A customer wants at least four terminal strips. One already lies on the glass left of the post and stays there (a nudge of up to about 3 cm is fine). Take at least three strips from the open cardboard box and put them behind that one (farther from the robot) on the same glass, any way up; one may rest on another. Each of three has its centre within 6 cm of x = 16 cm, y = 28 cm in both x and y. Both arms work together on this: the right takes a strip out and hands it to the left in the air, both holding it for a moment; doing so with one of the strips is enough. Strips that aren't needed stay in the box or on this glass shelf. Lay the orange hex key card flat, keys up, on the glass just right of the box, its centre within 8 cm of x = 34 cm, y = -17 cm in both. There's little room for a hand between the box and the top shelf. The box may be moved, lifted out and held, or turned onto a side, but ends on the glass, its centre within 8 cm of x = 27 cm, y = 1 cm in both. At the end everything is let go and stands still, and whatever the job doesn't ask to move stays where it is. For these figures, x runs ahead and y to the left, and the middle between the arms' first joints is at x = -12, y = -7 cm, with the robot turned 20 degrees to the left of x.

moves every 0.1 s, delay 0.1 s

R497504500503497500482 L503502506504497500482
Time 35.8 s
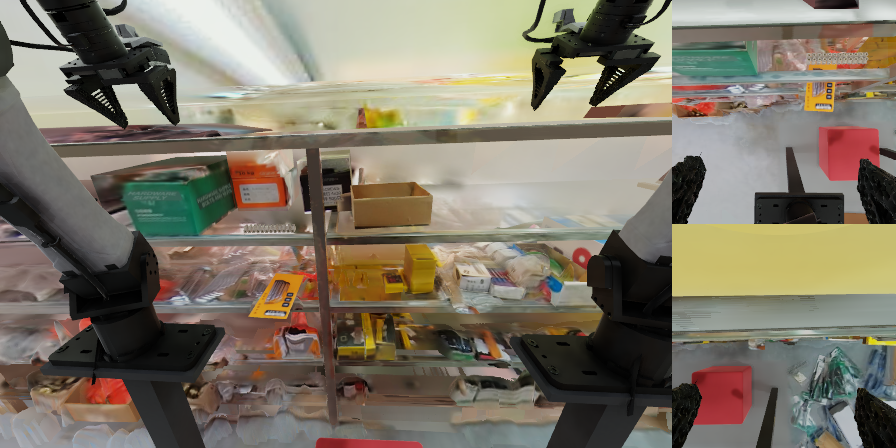C522 R600500377504588547600500490094 L421500367504588547600500492094

R494507501506494499482 L506504512509494499482
R487517494510490499473 L515510516514493499474
R480518489514486499482 L522511518519491499482
R480512490515486499491 L519507517519490499491
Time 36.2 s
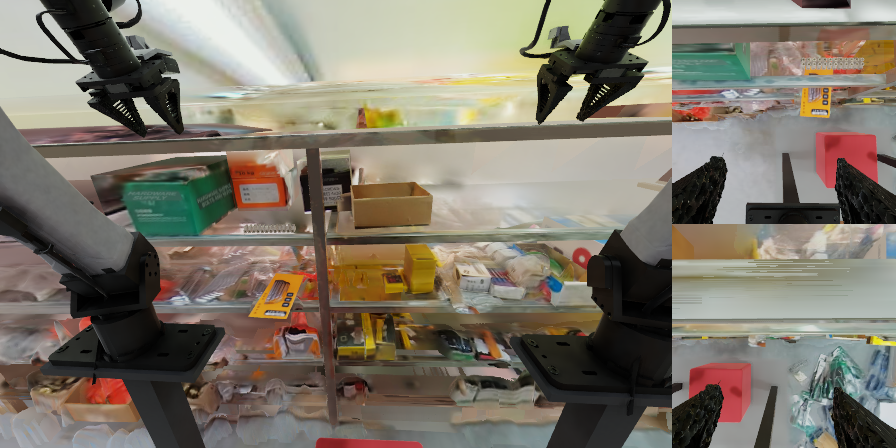C522 R599506376503589546600500493068 L424504368505587549600499492068

R481511494516486499482 L518506520521489498482
R481515497517485499482 L519507522522488497483
R480521495515485500491 L524510521521490497491
R482518501518486500482 L525508520522489495485
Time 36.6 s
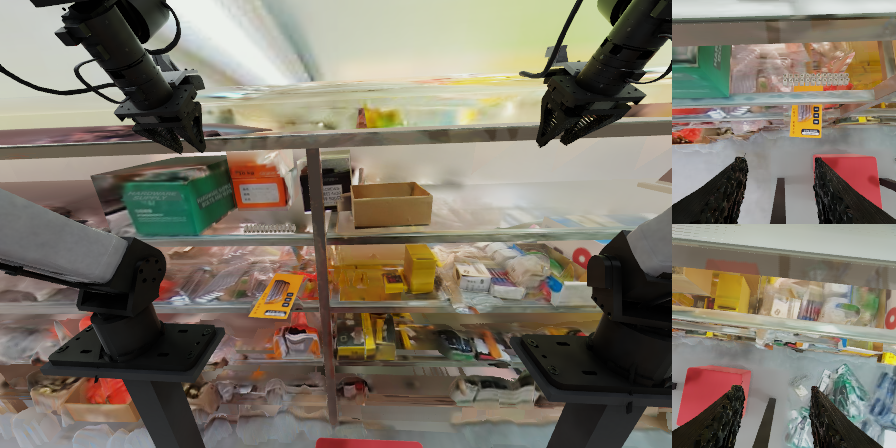C522 R592517368496584555600501506042 L435513370506579561600500491043

R485515509521487500482 L524507521522488494485
R487515514522488501491 L524507520522488494493
R489514519523488501483 L525506519521488493493
R491511524524489501483 L527504518521488493494
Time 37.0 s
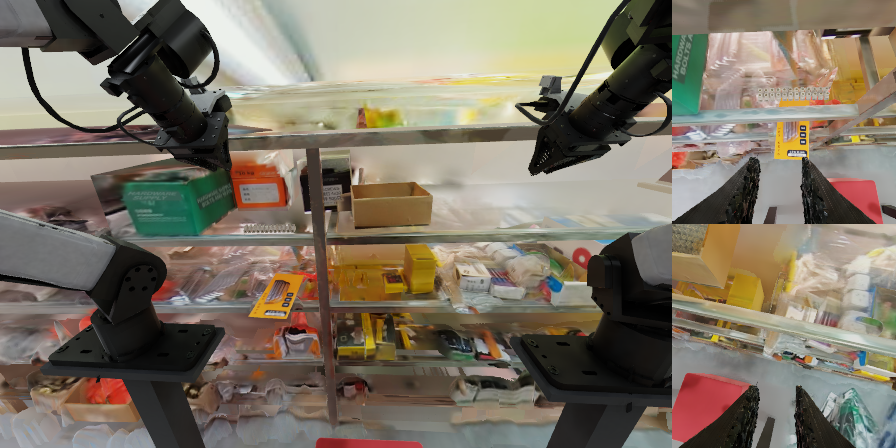C522 R588528367489576564599501516020 L447521373507569572599501490026

R491511526525489501493 L528504517520487492500
R494499522521491500500 L518498515516488493500
R495498521520492500494 L519499514514487494493
R495499521520493499493 L523500512514487494493
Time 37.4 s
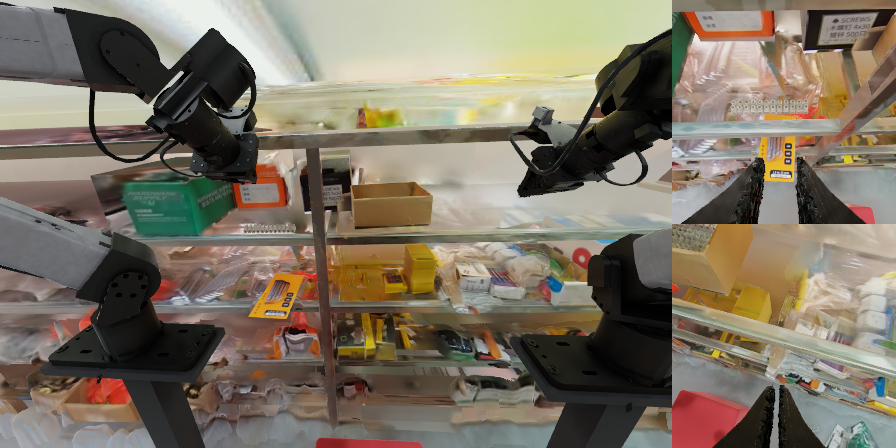C522 R586537371482567572597501523003 L457527375506561579600500493021

R494511519519493500500 L532506509513489495500
R495504515516495500500 L521505508511490495500
R492496517516495501500 L520503509512489494494
R489492518515495502500 L523502508513489494494
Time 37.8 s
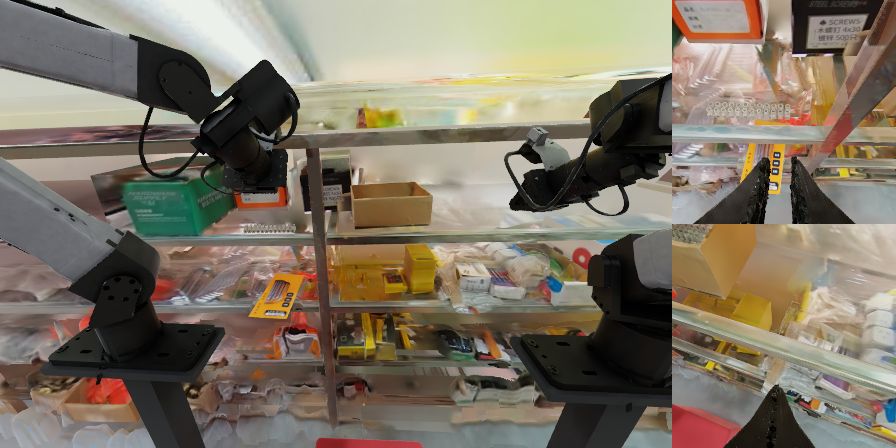C522 R585545374479559578596499527000 L466532376502556583600501498014

R485500517512495504500 L533508507513490496500
R486497513509495504500 L522504506511491496500
R486495514509496503500 L523500507512491495500
R486492515509497503500 L527495508514490494500
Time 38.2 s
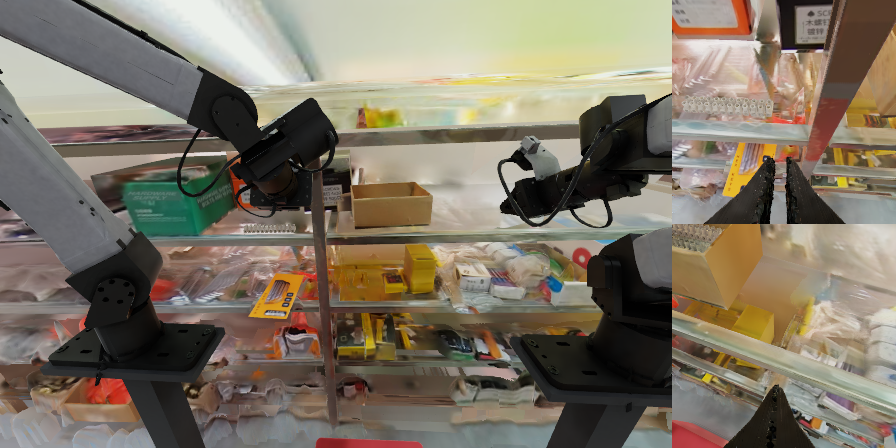C522 R582548378476554581596499529000 L475539377497552586600503502010

R483494516508497502500 L534501507513490497500
R485496517508498502500 L537503508514491498490
R487495518508499502500 L536501509515492497490
R488494517509499502500 L535500509515493498500
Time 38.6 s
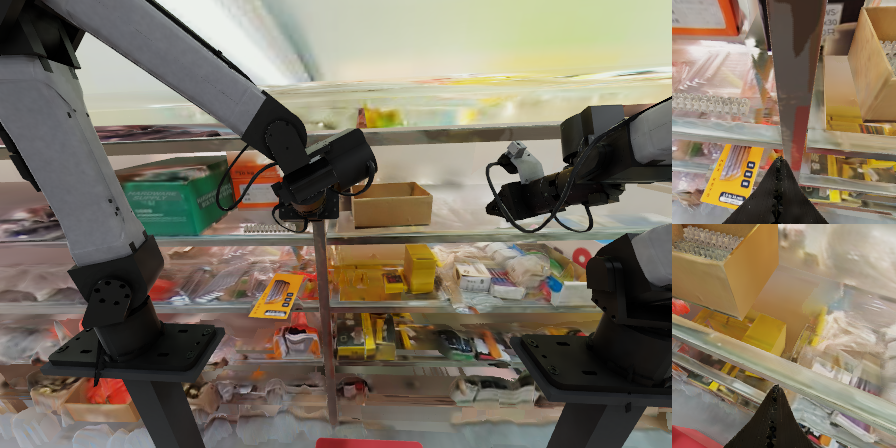C522 R577550381470551581594500535000 L486545378491546588600505507000

R487493519510499502500 L534500513516493496500
R486493518510499502500 L530499516516493494500
R487492517509499502500 L525498517516493493500
R493489514509501501500 L516493513513494494500
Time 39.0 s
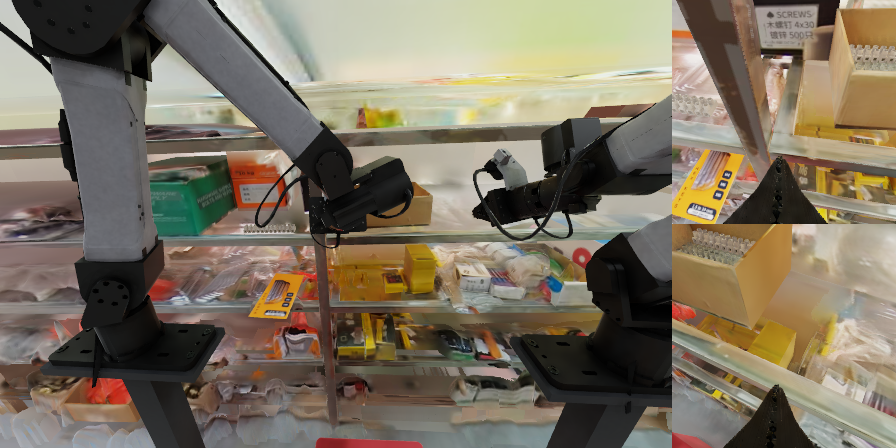C522 R572552384467548581593501538000 L497550381488538592599503512000

R494489513508501501500 L511492515512495496500
R492493511507500502500 L506492516511496499500
R491496510505499502500 L505496517511496501500
R492496509505500502500 L501498516510496504500
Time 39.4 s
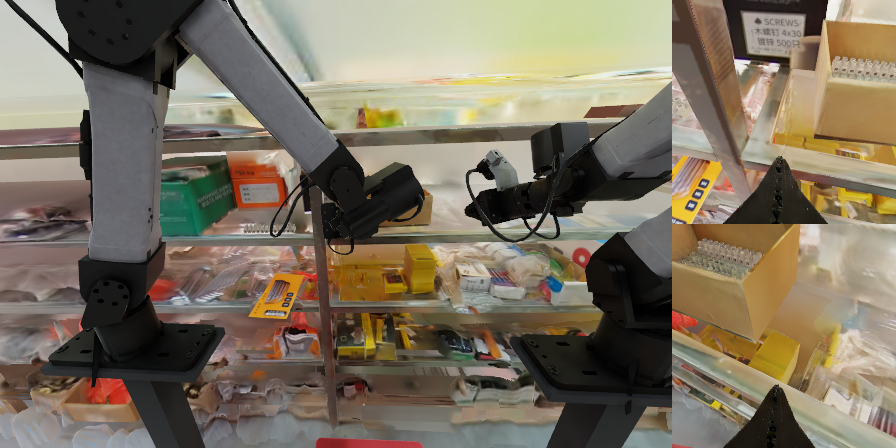C522 R569553387465545582592500539000 L501551384488532594599496513000

R493493508506500501500 L499498513508496505500
R494494507505500501500 L495500510507496506500
R495497505503500501500 L493502509506496506500
R495499504 L491504508505496507500
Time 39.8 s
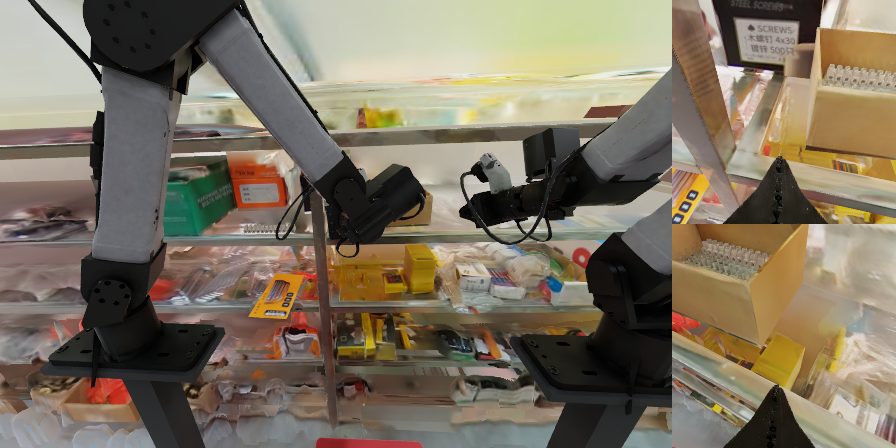C522 R567553389464544582592500540000 L503552387488528595599496514000

R494500503502499501500 L489506507504496507500
R496498503 L489504506504496507500
R497496502 L489502504504496506500
R498494502503500501500 L490500503504496506500
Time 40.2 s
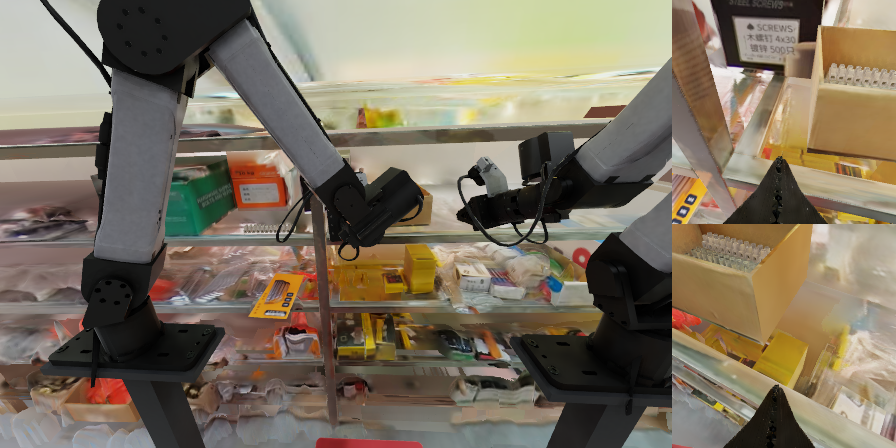C522 R566555389463545581591500541000 L503553389487527595599497514000

R498494502503501501500 L490500503503496506500
R498494502 L490500503503497506500
R498494502 L490500503503497506500
R498494502 L490500503503497506500
R498494502 L490500502503496506500
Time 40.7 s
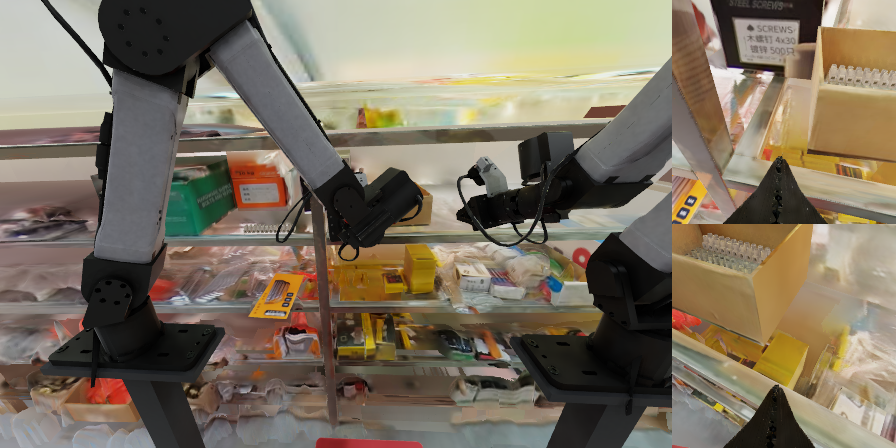C522 R566555389463545582591500541000 L503553389487526596599497514000

R498494502 L490500502503496505500
R498494502 L490500502503496505500
R498494502 L490500502503496506500
R499495501 L490500502503496506500
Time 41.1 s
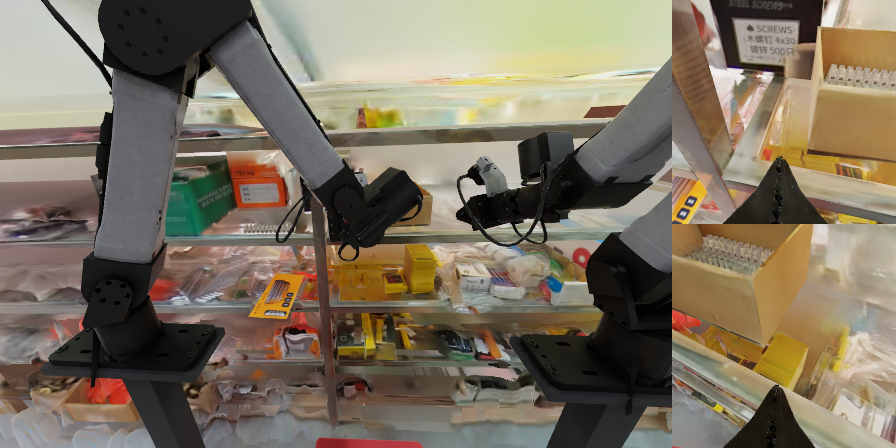C522 R566555389463544582591500541000 L503553389487526596599497514000

R500496501 L490500502503496506500
R500497501 L490500502503496506500
R500497501 L490500502503496506500
R500498501 L492500502502497505500
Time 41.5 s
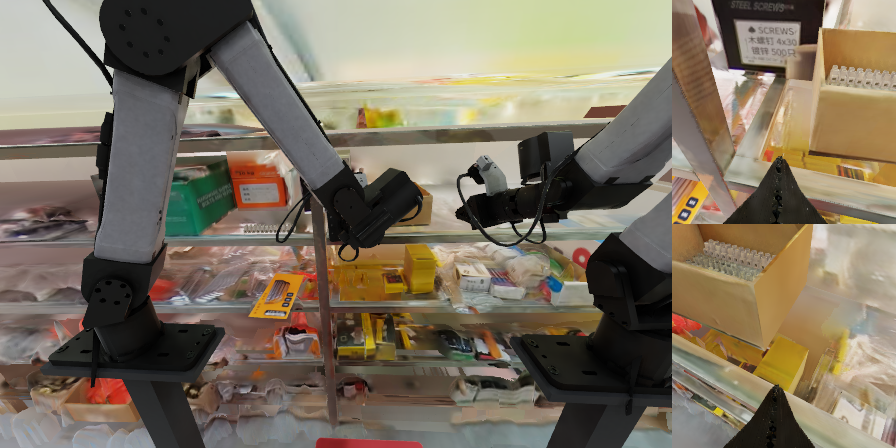C522 R566554389463543582591500540000 L503553389486525596599498515000

R500498500 L494500502501498504500
R500498500 L497499501
L498500500
hold
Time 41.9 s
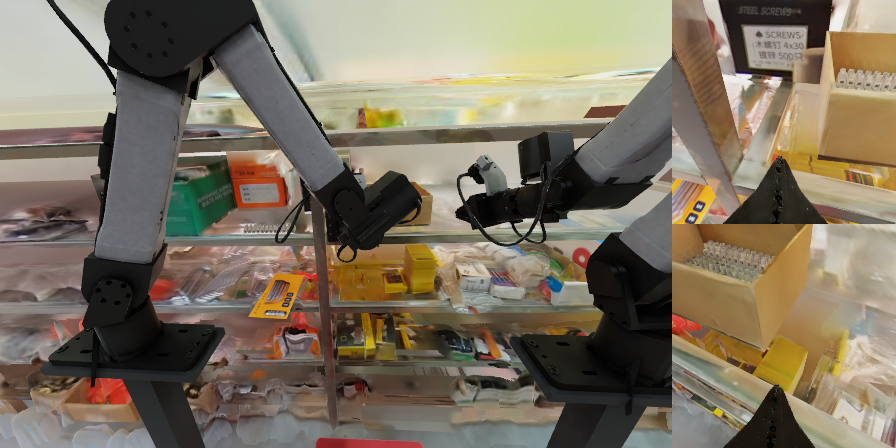C522 R566554389463543583591500540000 L501553390483524596599500517000

hold
hold
R500498500
hold
hold
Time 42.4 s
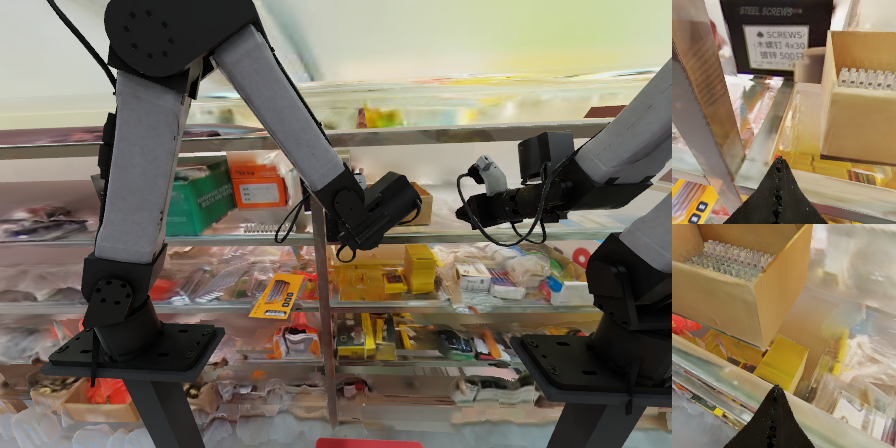C522 R566554389463543582591500540000 L501553389483524596599501517000

hold
hold
hold
hold
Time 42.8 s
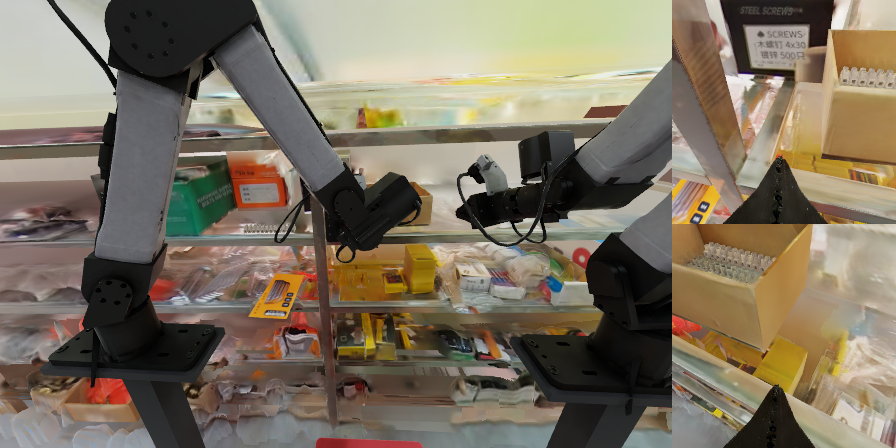C522 R566554389463543583591500540000 L501554389483524596598502517000

R499494507504500501500 L501499505
R498488514508501502500 L502499509
R496487523512501504500 L503500518
R495489530513502505500 L506500525
R494489535515502505500 L509500532501503497500
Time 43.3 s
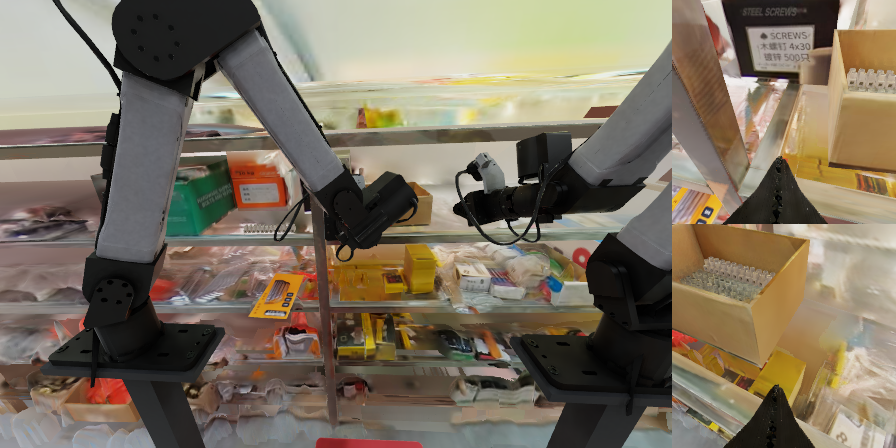C522 R565552392463538585592500540000 L499554392481523595598504519000

R493484540517502505500 L513500535500504496500
R493481544519503505500 L517500535500506495500
R493480545519503505500 L520499534499507495500
R491486537515504504500 L526496529500509494500
